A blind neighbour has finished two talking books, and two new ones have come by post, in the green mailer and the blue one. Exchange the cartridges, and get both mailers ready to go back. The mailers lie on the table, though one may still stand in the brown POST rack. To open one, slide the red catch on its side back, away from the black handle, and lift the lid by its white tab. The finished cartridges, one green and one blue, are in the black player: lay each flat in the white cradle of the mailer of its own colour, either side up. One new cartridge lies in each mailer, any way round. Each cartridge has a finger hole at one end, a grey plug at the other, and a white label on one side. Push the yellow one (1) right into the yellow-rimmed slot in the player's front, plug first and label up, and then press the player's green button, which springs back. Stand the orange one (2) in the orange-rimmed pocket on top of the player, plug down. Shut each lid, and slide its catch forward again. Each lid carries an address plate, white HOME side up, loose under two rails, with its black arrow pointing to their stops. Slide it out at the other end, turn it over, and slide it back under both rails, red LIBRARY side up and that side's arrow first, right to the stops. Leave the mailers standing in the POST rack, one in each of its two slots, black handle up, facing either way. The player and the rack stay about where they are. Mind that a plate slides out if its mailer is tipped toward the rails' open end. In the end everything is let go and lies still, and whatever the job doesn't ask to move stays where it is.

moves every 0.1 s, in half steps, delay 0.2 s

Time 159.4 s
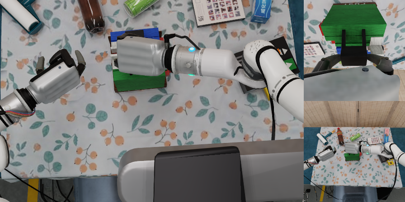C578 R491713321497594534400499493048e575641266 L445716322484552584598500519076e430649259

R499508510498498498490
R499506512
R497506512
R497508510498500500490
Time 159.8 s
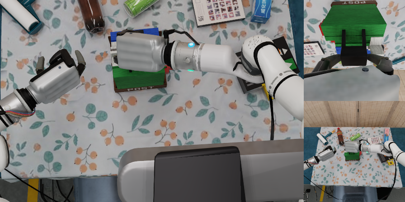C578 R491714323497594534400500492048e573642267 L445716322484552584598500519076e430649259

R497508510
R499506510
R499508510498500500490
R499510512
